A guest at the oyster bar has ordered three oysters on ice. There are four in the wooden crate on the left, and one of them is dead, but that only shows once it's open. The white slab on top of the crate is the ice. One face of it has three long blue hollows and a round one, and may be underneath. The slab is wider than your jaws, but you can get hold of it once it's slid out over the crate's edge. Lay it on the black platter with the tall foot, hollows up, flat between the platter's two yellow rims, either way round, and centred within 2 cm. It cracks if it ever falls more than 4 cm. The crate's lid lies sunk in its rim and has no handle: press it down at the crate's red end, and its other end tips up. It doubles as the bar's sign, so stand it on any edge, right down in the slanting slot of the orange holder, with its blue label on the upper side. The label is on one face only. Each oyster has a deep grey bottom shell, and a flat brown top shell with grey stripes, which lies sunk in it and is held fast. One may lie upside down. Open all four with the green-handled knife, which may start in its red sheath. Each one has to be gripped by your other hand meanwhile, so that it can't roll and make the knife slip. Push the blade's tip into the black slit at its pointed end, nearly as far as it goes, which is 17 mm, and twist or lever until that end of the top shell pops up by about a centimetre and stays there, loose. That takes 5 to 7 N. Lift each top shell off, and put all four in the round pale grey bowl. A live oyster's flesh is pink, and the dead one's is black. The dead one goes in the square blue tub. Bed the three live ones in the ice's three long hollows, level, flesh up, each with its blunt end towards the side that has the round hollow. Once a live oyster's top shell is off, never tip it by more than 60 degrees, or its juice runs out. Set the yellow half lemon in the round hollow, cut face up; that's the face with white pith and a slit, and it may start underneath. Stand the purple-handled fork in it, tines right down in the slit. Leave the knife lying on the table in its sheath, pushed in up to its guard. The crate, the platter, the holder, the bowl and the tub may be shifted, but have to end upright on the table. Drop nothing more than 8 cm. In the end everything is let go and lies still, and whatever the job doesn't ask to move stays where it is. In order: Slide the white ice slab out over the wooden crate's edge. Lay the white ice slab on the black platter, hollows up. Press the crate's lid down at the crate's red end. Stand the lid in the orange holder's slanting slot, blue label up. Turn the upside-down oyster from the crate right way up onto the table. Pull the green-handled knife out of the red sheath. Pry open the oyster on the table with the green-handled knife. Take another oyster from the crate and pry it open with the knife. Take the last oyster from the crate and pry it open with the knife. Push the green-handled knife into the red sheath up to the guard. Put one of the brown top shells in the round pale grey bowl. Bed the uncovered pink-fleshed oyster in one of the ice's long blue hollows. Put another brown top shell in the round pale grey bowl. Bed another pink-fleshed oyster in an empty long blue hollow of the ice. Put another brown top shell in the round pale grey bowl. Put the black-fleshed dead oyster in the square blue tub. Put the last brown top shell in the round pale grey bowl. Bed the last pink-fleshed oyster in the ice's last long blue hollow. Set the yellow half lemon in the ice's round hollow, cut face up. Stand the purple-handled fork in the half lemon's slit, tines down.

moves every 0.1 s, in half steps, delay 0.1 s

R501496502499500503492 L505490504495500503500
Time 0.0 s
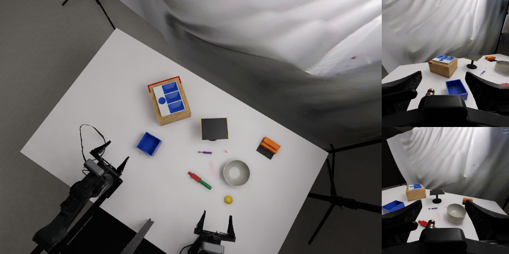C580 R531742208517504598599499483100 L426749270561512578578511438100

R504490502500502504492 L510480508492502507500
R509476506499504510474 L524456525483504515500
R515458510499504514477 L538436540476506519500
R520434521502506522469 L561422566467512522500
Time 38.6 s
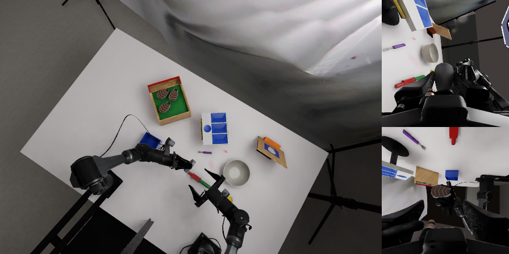C580 R512751243438541567430509429090 L503757254595523478517405474042

R494506509 L496488486497504495500
R486512515 L497488488
R483518522 L495488489
R485522525 L497490490
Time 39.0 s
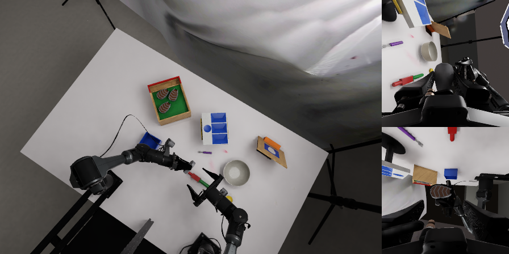C580 R510751244436540566431509428090 L503757253595522476516404475042

R489522528 L498490492
R496518521 L499494494
R502512515 L499496498
R506508510
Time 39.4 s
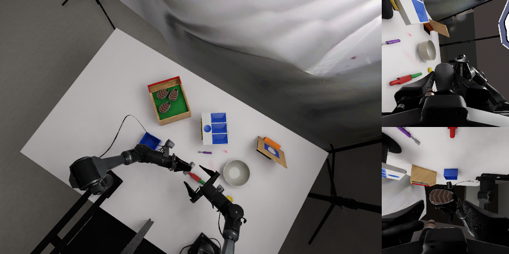C580 R507754247436540566431508428090 L502756251595520475514404476042

R507506508
R507506508
R507506508
R506504506
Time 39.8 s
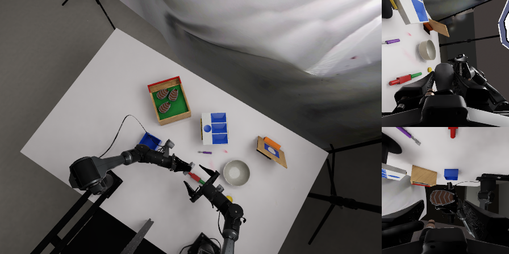C580 R507754247437540566431508428090 L502756251595520475514404476042

R503500505
R502498503
hold
hold
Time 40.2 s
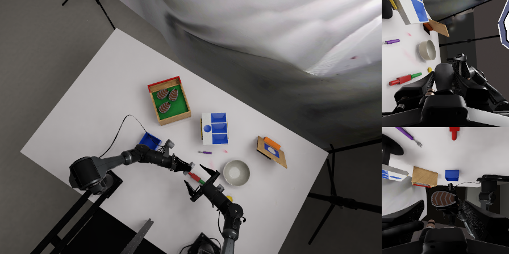C580 R508754248437541566430509429090 L503756251595520475514404476042

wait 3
R498502501
R497504502497502499500
R491508508
R487512513
R483512518497502499500
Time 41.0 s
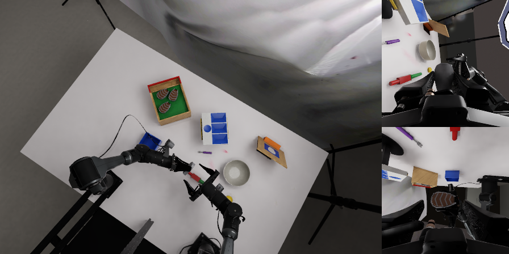C580 R507755249438542566430509429090 L503756251595520475514404476042

R482514520
R485510518
R488508514
R494504509
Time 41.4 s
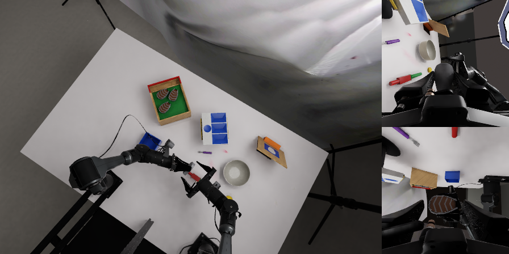C580 R504758251438543566430508429090 L503756251595520475514404476042

R498502504
hold
hold
hold
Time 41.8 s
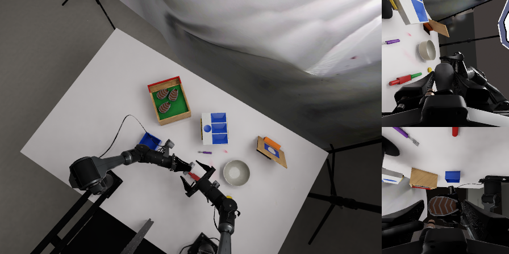C580 R503758252439543566430508429090 L503756251595520475514404476042

hold
R500498500500500500460
R500500500500500500460
R500500500500500500460
R497500499500500500460
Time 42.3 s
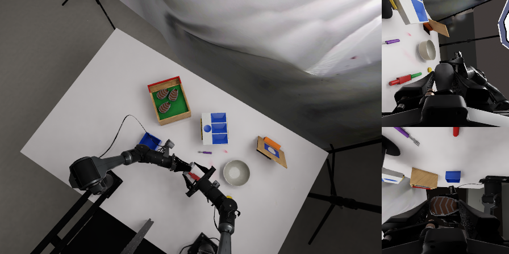C580 R503758252439543566429508430065 L502756251595520475514404476042

R497500499500500500460
R497500499500500500460
hold
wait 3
L500500500500500500520
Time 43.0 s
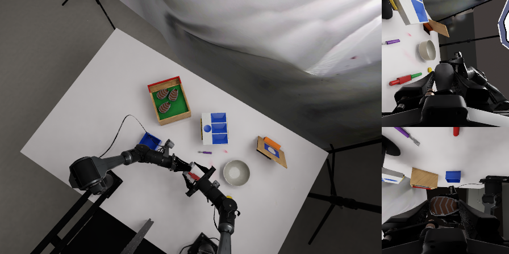C580 R503758253439543567429508430065 L502756251595520475514404475042

L500500500500500500520
L500500500500500500512
hold
hold
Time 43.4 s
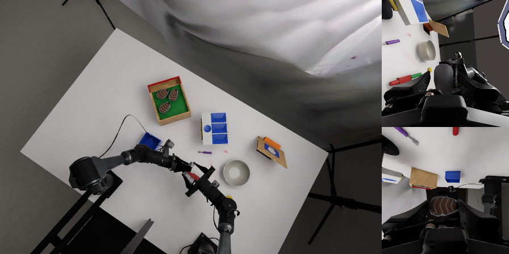C580 R503758252439543566430508429065 L502755251595520475514404475061

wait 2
R502498496 L494500501
R504498495 L486498504
R506498491501498497490 L475496506
R509498488501496495490 L465498507502500503500
R504512488506486480490 L464502517513494506500
R498528489512478465490 L467506527525488506500
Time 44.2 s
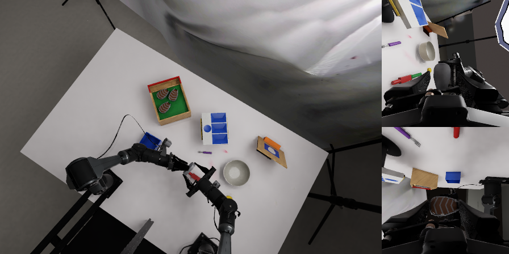C580 R504758252439544566430510429065 L499754253595519476513404474061

R489552497521462443490 L474512546548478513500
R486572508529452424490 L479518562564470520500
R482584516535440411490 L469524572576464529500
R483586522538434404490 L458530574579464538500
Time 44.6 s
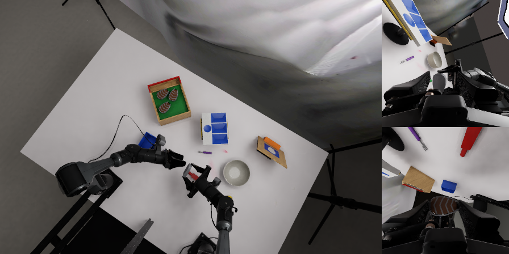C580 R501766251441555559453536419065 L496753260596528494522415452061

R482582525542428404490 L435540558579472553500
R484576528544424406490 L418548545573480566500
R484568531545420408490 L394558515563494577500
R484560535545418408490 L381564493554502585500
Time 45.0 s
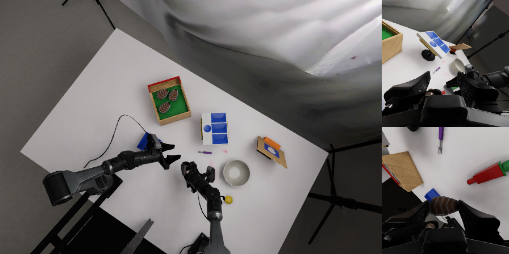C580 R496780253451571551512563423065 L486757269584548524548452427061

R482550539547416408490 L396560486538506571500
R488530531534444437490 L415552479521514558500
R499512522520470464490 L444540469501518539500
R493514527523462458490 L428554443497532549500
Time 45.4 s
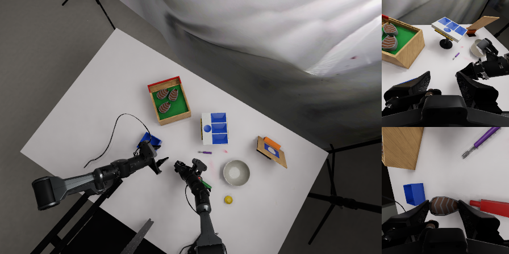C580 R491788256462579548566560454065 L470765267563570533556488418061

R481520537535442439490 L416570427496540556500
R467524546546420421490 L404586418497546560500
R458518546548416417490 L418578430495538550500
R457510549547418420490 L436564445495530538500
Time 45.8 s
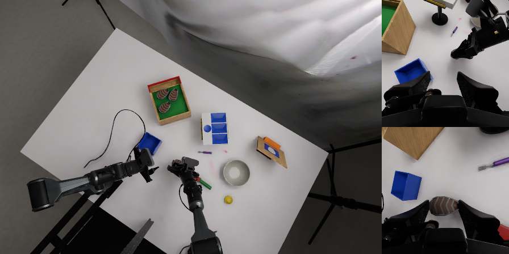C580 R486793260471581551592538492065 L457775255548586519538499407061

R461504544541432433490 L461540467496518521500
R468500540535444446490 L477524481498510513500
R479502531525466464490 L485514490498504508500
R489506525517480478490 L489510493499502505500
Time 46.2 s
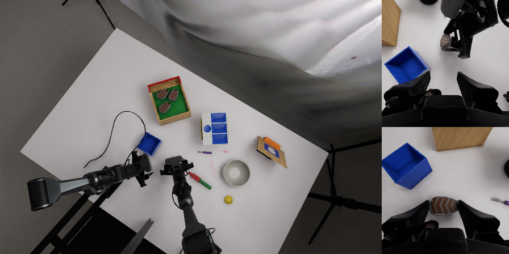C580 R481796263477580555596509528065 L454779252543589515531501405061

R496510521513492490490 L490510495499502505500
R499512517510496497490 L490510495499502505500
R499508517508498498490 L492508495499502505500
R499506514506500499490 L493506497
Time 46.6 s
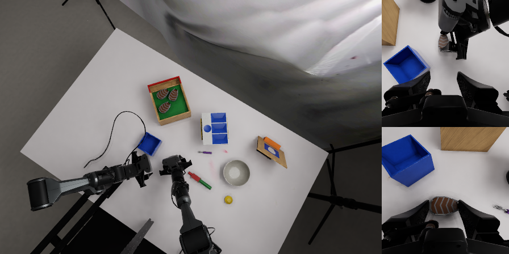C580 R480799264478579557594502534065 L453779252542590514531501405061

R500502512506500499490 L496504498
R500502512
R501502509
R501502509
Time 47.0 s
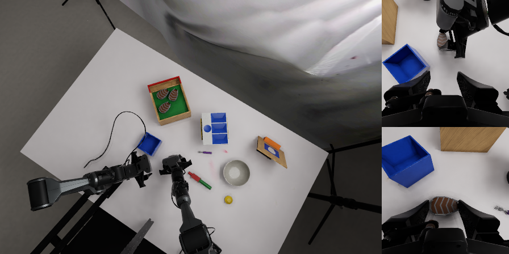C580 R480799265478578558594502533065 L452780251541590514530501405061

R500502507
R501502506
R501502506
R500502504
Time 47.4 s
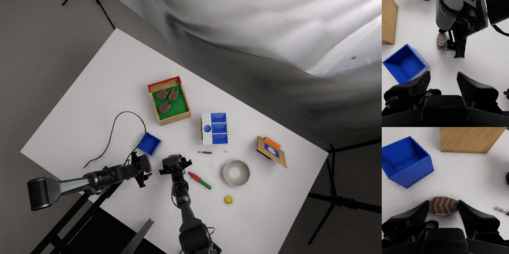C580 R480799265478578559594501533065 L452780251541590514530501405061

hold
hold
hold
hold
R501502497500500500518
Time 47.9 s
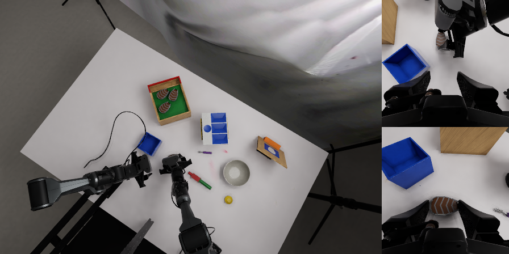C580 R480799266478577560594500533065 L452780251541590514530501405061

R501502497500500500518
R501502497500500500515
R500494500
R501492502
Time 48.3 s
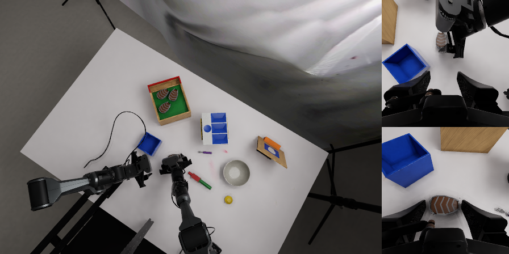C580 R480800266479578559594500534082 L452780251541590514530501405061

R501492502
R501494502
R500488500
R502482499
R502472496
R503466493500502500500
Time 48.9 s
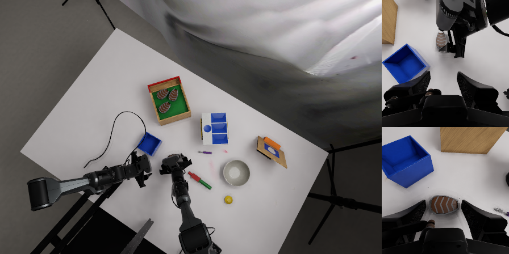C580 R480799266479577560594500534082 L452780251541590514530501405061

R509466488495504503500
R513470483491508508500
R529484478483522522490
R547492476477538535490
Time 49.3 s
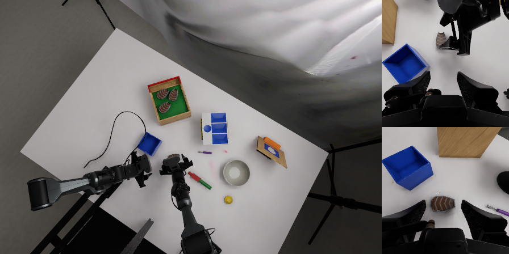C580 R482793264479577560595503530079 L452780251541590514530501405061

R571500471467560553481
R585504463460576566486
R587504454457588575480
R586502448454592579486
